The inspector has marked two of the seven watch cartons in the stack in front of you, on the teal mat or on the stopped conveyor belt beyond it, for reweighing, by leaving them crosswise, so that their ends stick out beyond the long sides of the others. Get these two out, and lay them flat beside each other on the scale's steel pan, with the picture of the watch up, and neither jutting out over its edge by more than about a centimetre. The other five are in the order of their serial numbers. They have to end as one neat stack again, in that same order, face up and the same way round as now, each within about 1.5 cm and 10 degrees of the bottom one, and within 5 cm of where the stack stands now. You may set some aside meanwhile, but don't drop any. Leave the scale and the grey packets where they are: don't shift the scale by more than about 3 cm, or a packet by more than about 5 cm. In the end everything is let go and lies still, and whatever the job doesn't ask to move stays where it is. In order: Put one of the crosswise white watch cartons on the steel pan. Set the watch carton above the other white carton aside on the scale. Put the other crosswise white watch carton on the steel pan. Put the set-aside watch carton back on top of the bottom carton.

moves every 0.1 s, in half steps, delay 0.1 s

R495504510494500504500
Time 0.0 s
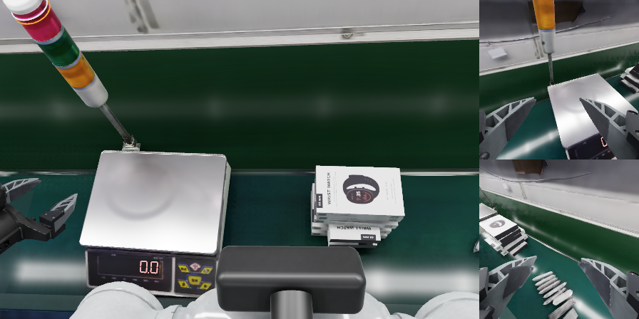C564 R631667309462560571588500547079e607646208 L401664318531556576592501461079e412662204

R488510523490500507500
R475522544481498513500
R464532559473496520500
R449546570464492529500e558446580
R439556574456492535500e561436604
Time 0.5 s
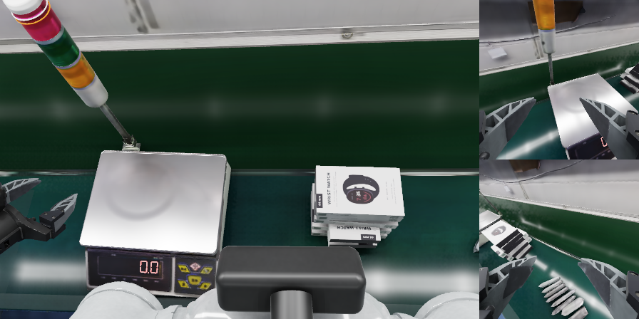C564 R623672321450564558585524547079e614640218 L401664318531556576592501461079e412662204

R429572553453490541500
R422576535455490545500
R418574500457494551500
R414568474462496555500
R410560444466504558500
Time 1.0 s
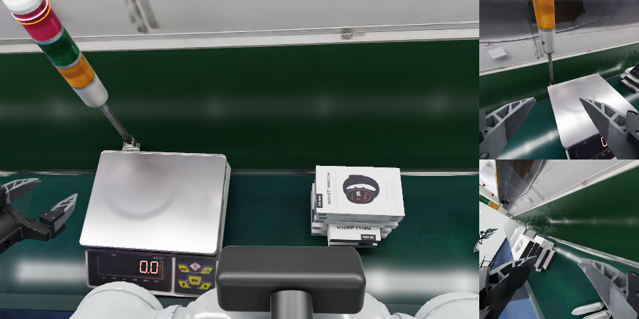C564 R601687328419549532558573535079e623629238 L401664318531556576592501461079e412662204

R407554428466510560500
R405536424468518562500
R405524424470520558500
R420510437475520550500
R433504450479518542500e494516466
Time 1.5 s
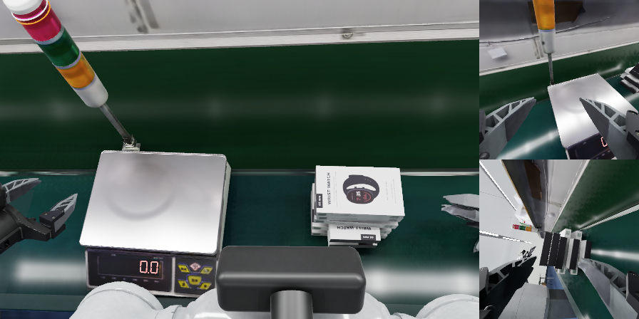C564 R578694312408511538515599508079e622630237 L401664318531556576592501461079e412662204

R454500471486512529500e494512474
R468502478491508519500
R485496493497506510500
R494498496
hold
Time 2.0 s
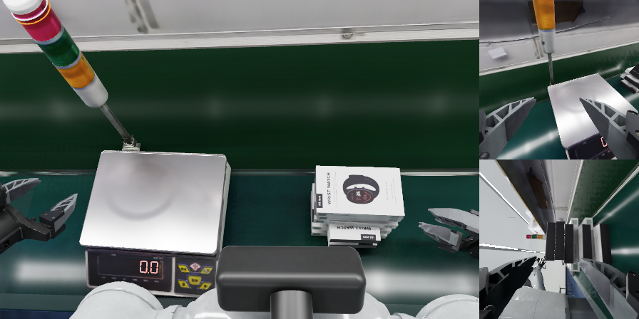C564 R571693308410500544500600500079e621632232 L401664318531556576592501461079e412662204

hold
hold
R490502503 L510504505502504500474
R480502505 L523510510504510500474
R465500510 L546520521508518501485
R455500515 L562526528510524503500
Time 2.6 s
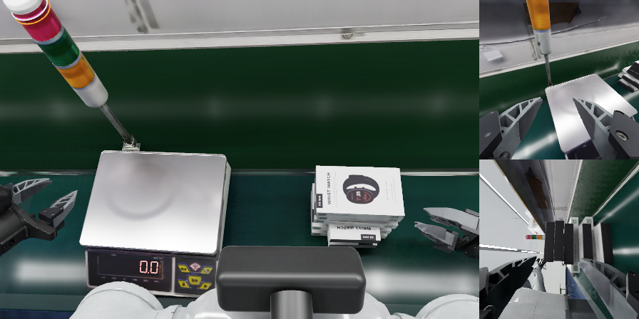C564 R568694309411500545500600500079e621633232 L406666320536554576589504455054e412663206

R455500515 L589536536515532507500
R461498515 L605542541517540509500
R467498514 L621542540517544511500
R471498514 L625542538517546515500
R479498509e498512496 L632538531519546519500
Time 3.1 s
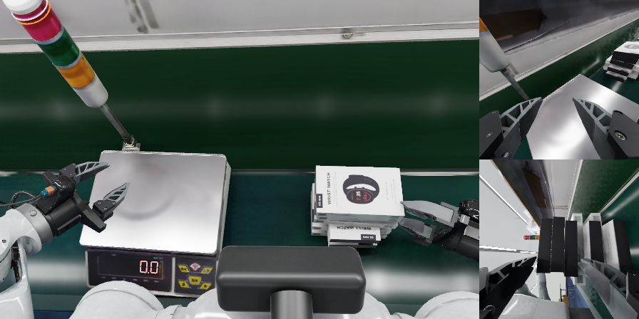C564 R558694313411500545500600500079e621634234 L431675330556548568568521429054e409665212

R484496507e498510494 L634538527519546521500
R492494505502500500460 L636534519520546523500
R498492502500500500460 L635534513522546525500
R502480502500500500460 L636532503526546524500
R502464502500500500460 L636530495526548524500
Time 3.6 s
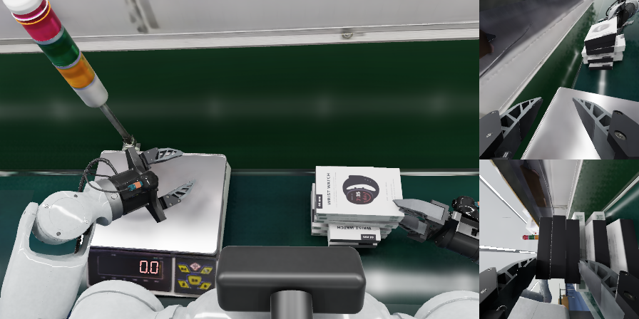C564 R557693313411501545501600499065e621635232 L464684335569550553529548417054e399664225

R517456511502502502460 L631528485530546522500
R533454520502506504460 L627528479534546522500
R556456534502510502490 L626530463533546520500e489506571
R573462541502514500490 L623526454537546518500e504520562
R579464547502516500490 L616526436541548513500
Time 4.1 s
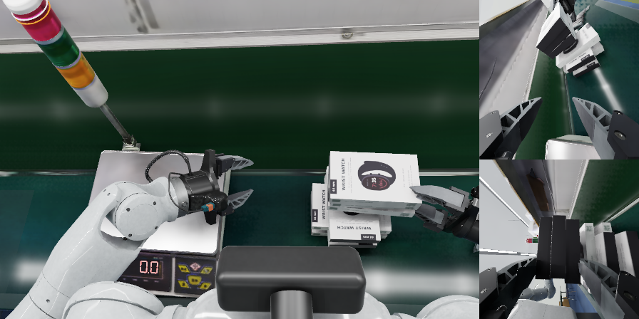C564 R567684319413501549501600499065e620633228 L495692330577551539484574434054e394665241

R579464547502514502490 L609526426545548509500
R577464545504512502490 L593526416544546505500
R573464543504512502490 L580524408542544499500
R554468534504510502490 L556524416532536498500
R536474526504506502490 L541524425524530496500
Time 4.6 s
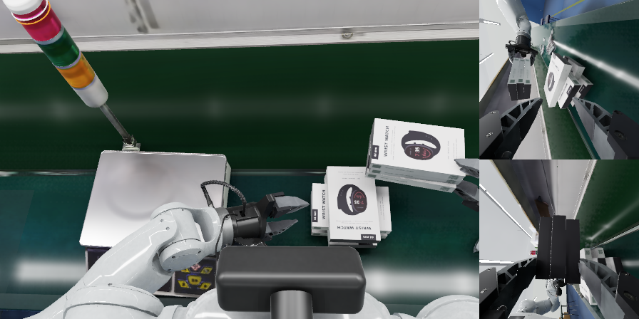C564 R584678328419502558501600498065e621632229 L517697310588541525464591479054e398669244

R517482515e505488512 L525516448518520497500
R507486508 L514512463510512499500e505502484
R500490502 L507506482506506500500e503502488
R500490504 L504500494
R500490504
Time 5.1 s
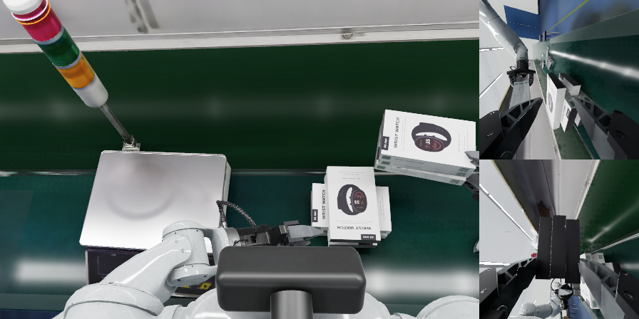C564 R586677329419501559501600499065e621631231 L521699303591537520464593492054e398669241

R500490504
R500492502
R500494502
R500494502
hold
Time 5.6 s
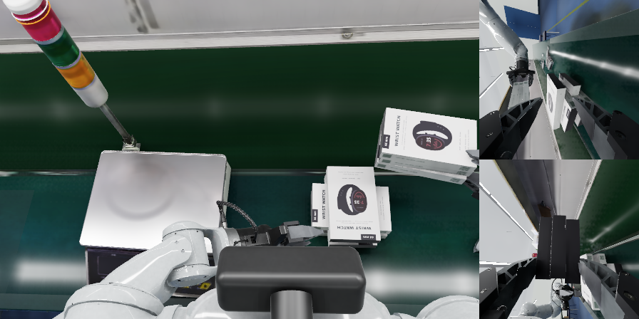C564 R587676330419500559500600500065e621631231 L521700302591537520464593492054e398670241

hold
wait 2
L510504503
L520506505
L537508508
L549510511
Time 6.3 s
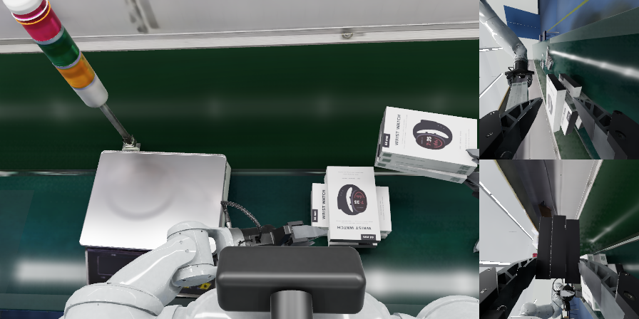C564 R586676330419500559500600500065e621631231 L525701303591537520463593492054e402673242

L549512511
L541512509
L535512508
L531510508
L522508507
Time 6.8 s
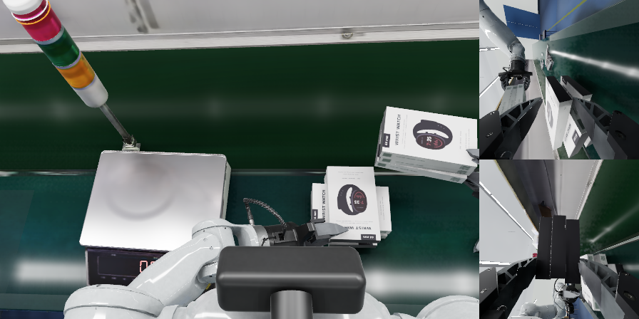C564 R586676330419500559500600500065e621631231 L535704305591537520464593492054e410681244

L514506505
L508496503500500498485
L502488502500500496485
L500468504501500492460
L500454506503500488460
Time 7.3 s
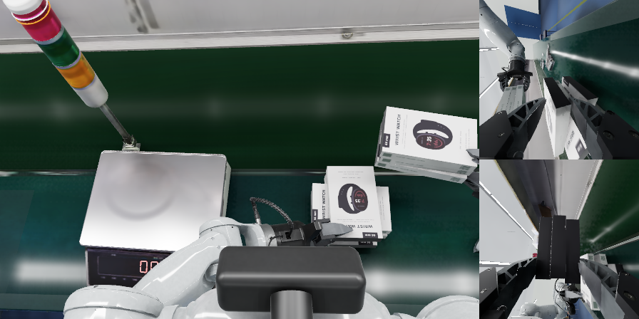C564 R586676330419500559500600500065e621631231 L537702306592535520466594493029e413682245

L501444512501500490472
L497444516500500494478
L499444520502500496479
L501456518502500498479
L503472510502500498479
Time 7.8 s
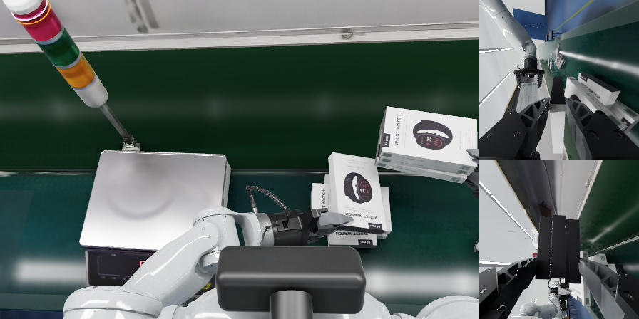C564 R586676330419500559500600500065e621631231 L537691309593531520470595493022e413682247

L502484506
L500492502
L500494502
L500494502
L500494502
L500494502
L502496500
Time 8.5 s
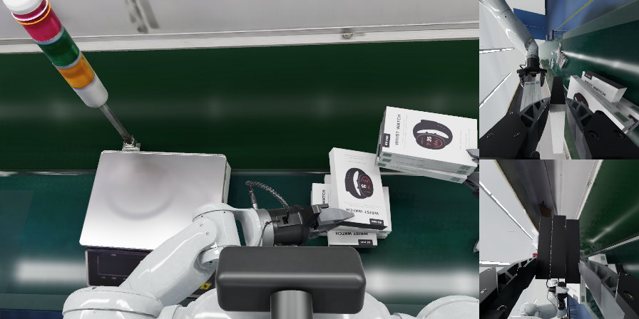C564 R586676330419500559500600500065e621631231 L537689309593530520471595494022e413683248

hold
hold
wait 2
L488498503508502501490
L476496506516504505490
L449492515533508512490
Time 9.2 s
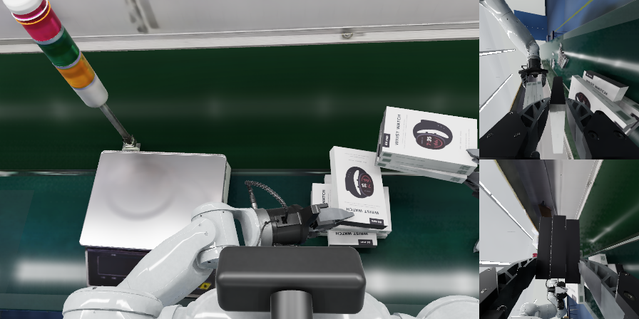C564 R586676330419500559500600500065e621631231 L535688309593530520470595499022e409679249

L431486519545514515490
L411482522553520516490
L401480521557528516490
L399486519547532517490
L401490517537532516490
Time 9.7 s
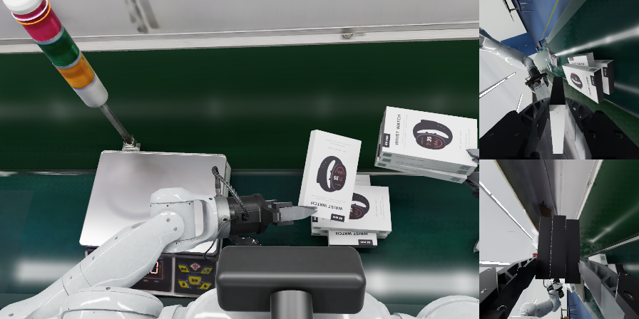C564 R586676330419500559500600500065e621631231 L514683312594532512466582547022e393663251

L399492513527530512490
L396494509517530509490
L388496508503524508490
L380498508492518507490
L368504507482508505490
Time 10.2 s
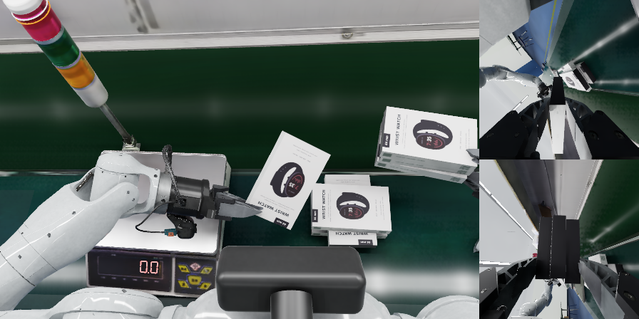C564 R586676330419500559500600500065e621631231 L488680312593536490478575562022e383638255

L362504507476500506490
L356506508468488504490
L354506508462478503490
L352516504458468503490
L352514506458460503490
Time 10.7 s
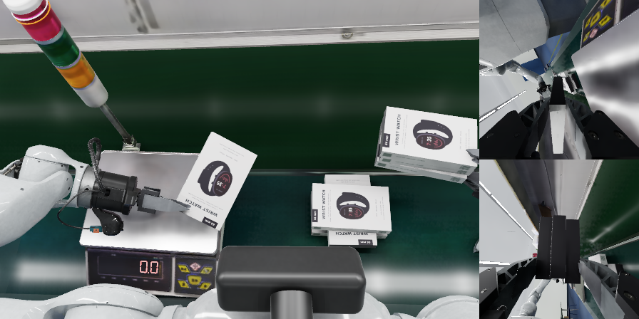C564 R586676330419500559500600500065e621631231 L453679313595532492473590535022e381610258

L358514508460458505490
L364512509462456503490
L392518507470464502490
L418526506478472503490
L454526503488482501490
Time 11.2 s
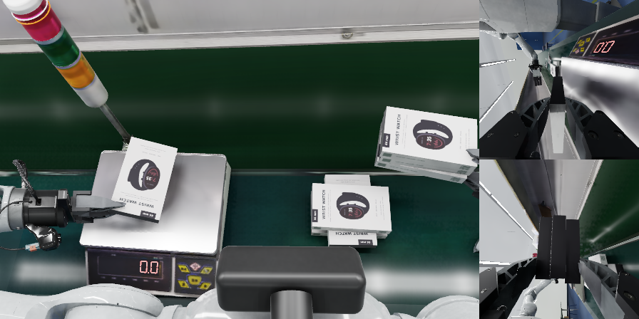C564 R586676330419500559500600500065e621631231 L424682315593533514467594498022e383601259

L478526499494492500490
L492518501
L496514502
L496508500
L496504500
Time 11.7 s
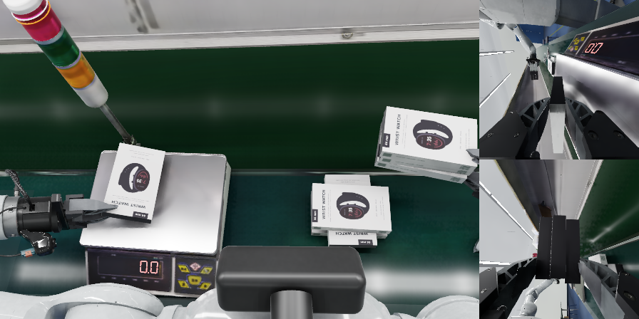C564 R586676330419500559500600500065e621631231 L421687315593533516467594494022e383604259

hold
hold
hold
hold
hold
hold
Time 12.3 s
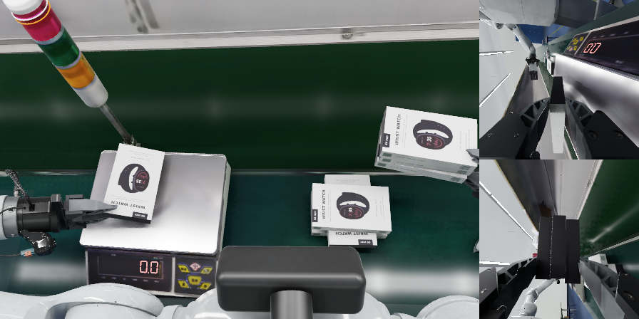C564 R586676330419500559500600500065e621631231 L421687315593534516467594494022e383603259

hold
L500506500499500508529
L500514500497500516529
L496520500495498522524
L492526499496498526506
L480518497497500520500
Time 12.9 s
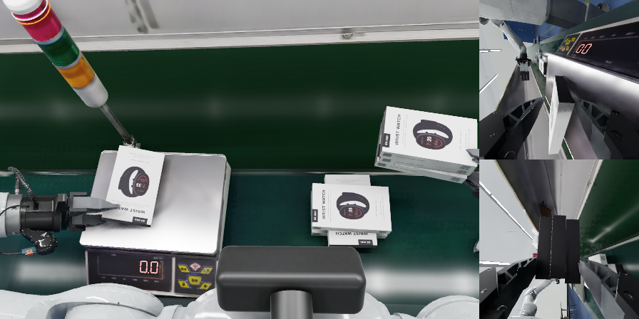C564 R586676330419500559500600500065e621631231 L420691315586549515452587492050e384599260

L472508496499500510500
L463498492498500506500
L459490491
L471468492496498504500
L485452493494496504500
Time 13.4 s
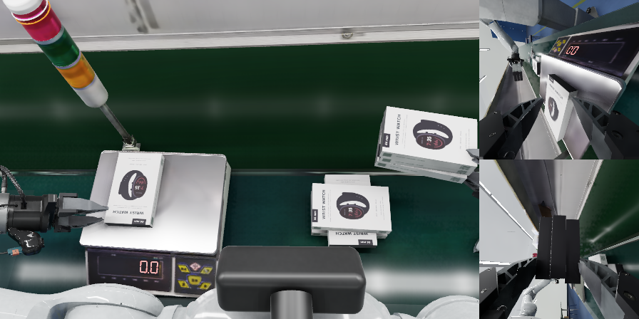C564 R586676330419500559500600500065e621631231 L413689313584553514448585490051e387593260

L534436504490490507506
L575438509487486509506
L613448510483488511500
L629464513481488513500e582408521
L641480517483494511500e587422544
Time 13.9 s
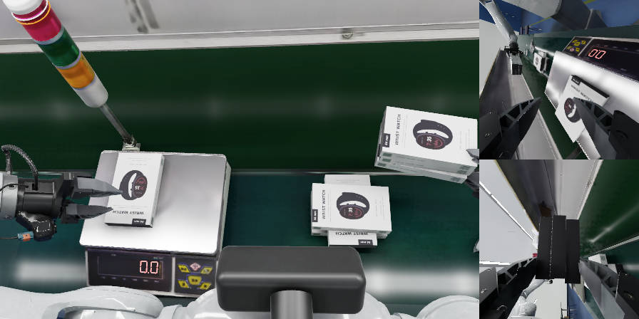C564 R586676330419500559500600500065e621631231 L432675318576562517443578474056e400575262

L639500515481496511500
L641514515483498509500
L641524515487500509500
L641536511488502507500
L639542509490502507500e553506571
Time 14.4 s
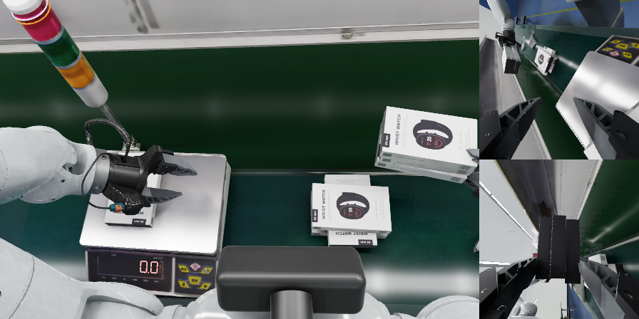C564 R586676330419500559500600500065e621631231 L467678325570570513438569462056e420564277

L636550501494502502500e531522570
L638552497500502498500
L629560479506502494500
L624566468511502489500
L603564453515500485500e494594589
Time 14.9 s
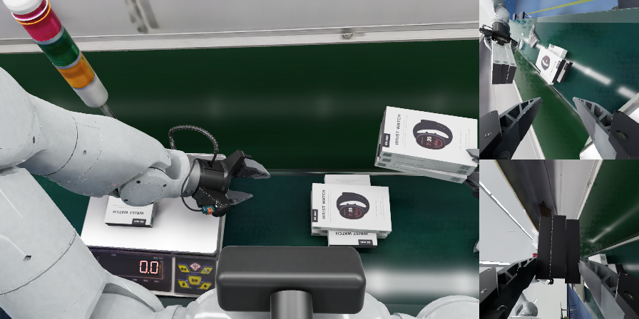C564 R586676330419500559500600500065e621631231 L500691325572567517441573466056e429574297

L584560442519500481500e486616585
L560550434521498479500
L541546429521498481500
L522536442513498485500
L511526457505498490500
